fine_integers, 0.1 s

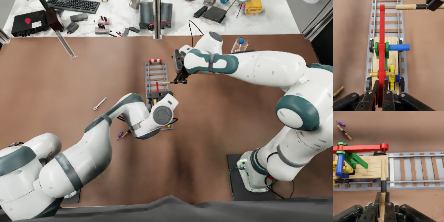R 439 -95 210, -4 42 -91, 100 5 -2, 9. L 262 3 197, 45 4 -89, 6 -100 -1, 10. Camera -154 -9 1117, 41 -2 -91, -3 -100 2
43947,-9535,20985,-19212,-20129,-4083,925,26229,271,19680,-30314,-917,-7287,1036

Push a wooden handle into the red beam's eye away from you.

44111,-8894,20981,-19204,-20174,-4304,0,26214,276,19686,-30328,-904,-7300,22
